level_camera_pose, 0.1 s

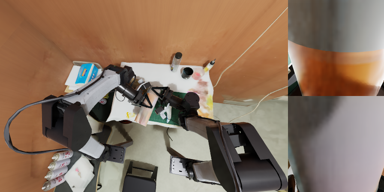R 20 501 209, -87 6 50, -8 -100 -2, 86. L -22 501 137, 71 54 -44, 48 -84 -25, 62. Camera 643, -7 93 36, 100 7 0
R505625302413506550492400498086 L495625284571554456548416475062

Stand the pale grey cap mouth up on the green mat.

R505625302413506550492400498079 L495625284571554456548416475021
